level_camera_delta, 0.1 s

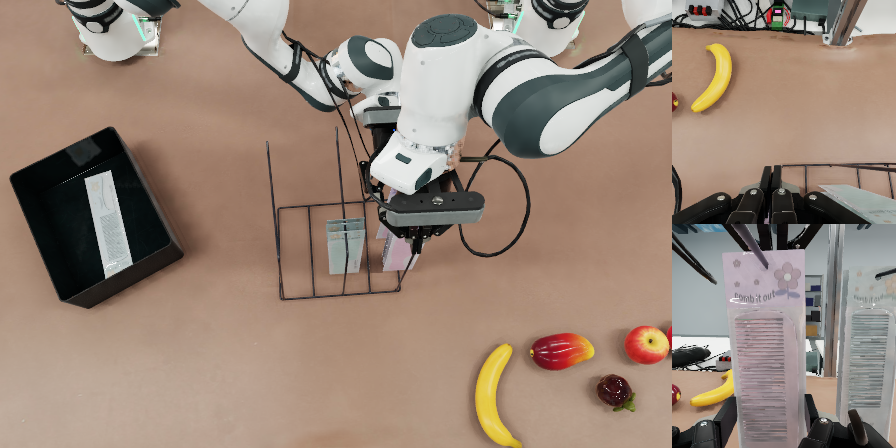R 112 887 351, 7 5 -100, -100 -3 -7, 60. L 121 767 241, 1 90 -43, -100 -1 -5, 5. Camera 1052, -1 94 34, 100 1 0

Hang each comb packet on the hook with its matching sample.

R503498479496501496490 L501505501501500500495
